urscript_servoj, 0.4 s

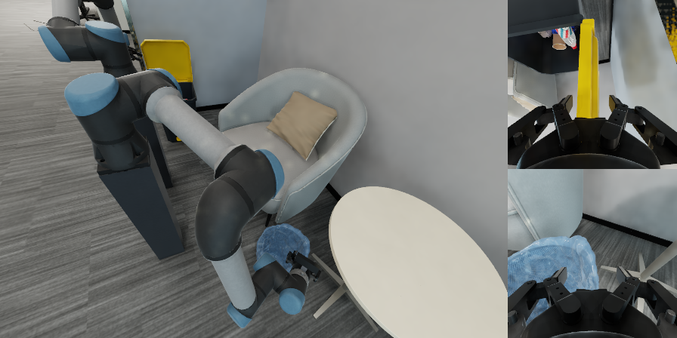R joints -243 7 62 -151 -37 -103, 582 -671 342, 68 44 -59, 56 -83 4, 85. L joints -87 -16 65 -122 -154 -63, 49 983 613, 90 -8 -43, 15 98 12, 63. Camera 161 -823 1242, 33 59 -74, 92 -38 11
servoj([-4.2447, 0.1238, 1.0886, -2.6372, -0.6394, -1.7964]) # right
rq_move(0) # right
servoj([-1.5165, -0.2873, 1.1373, -2.1250, -2.6804, -1.1072]) # left
rq_move(65) # left

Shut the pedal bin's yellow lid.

servoj([-1.5547, -0.2715, 1.1866, -2.2583, -2.6918, -1.1736]) # left
rq_move(70) # left
